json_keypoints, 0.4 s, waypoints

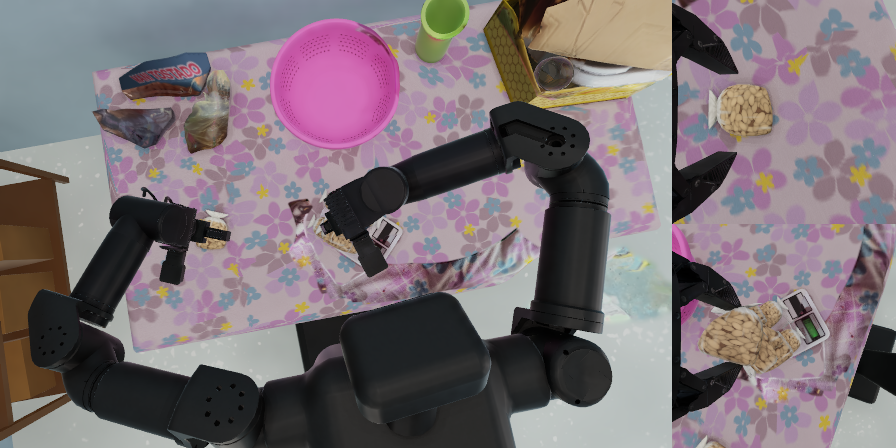R 286 15 182, 6 -1 -100, -30 95 -3, 74. L 327 389 44, 1 0 -100, 39 92 1, 102. Camera 216 56 1175, 6 -1 -100, -18 -98 0
{"right": {"points": [278.5, 16.5, 301.3, 300.0, -30.2, 183.0, 271.4, 59.8, 180.0]}, "left": {"points": [326.4, 388.4, 164.4, 350.8, 445.1, 44.7, 303.7, 332.3, 44.1]}}

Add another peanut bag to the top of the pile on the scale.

{"right": {"points": [277.0, 15.3, 288.5, 300.3, -38.1, 170.4, 267.6, 65.2, 167.0]}, "left": {"points": [322.5, 385.6, 124.3, 345.5, 440.0, 4.2, 298.9, 331.3, 4.3]}}
